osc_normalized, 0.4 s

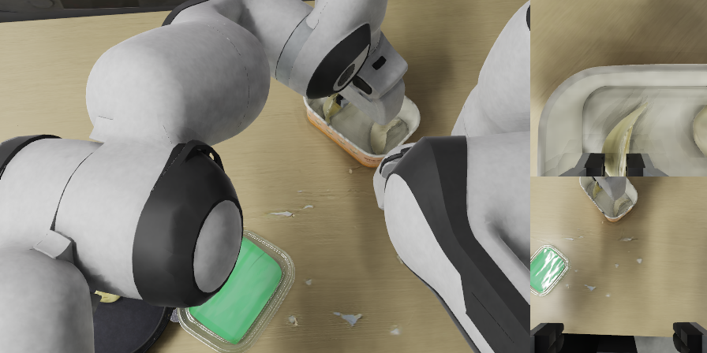R 330 -216 315, -2 -1 -100, 3 -100 1, 78. L 621 -150 45, -1 -1 -100, -76 -65 1, 14. Camera 85 11 962, 41 -4 -91, -10 -100 0

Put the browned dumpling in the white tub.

[0.000, 0.000, 0.000, 0.000, 0.000, 0.000, -1.00, 0.003, 0.004, 0.003, 0.010, -0.005, 0.000, 0.34]
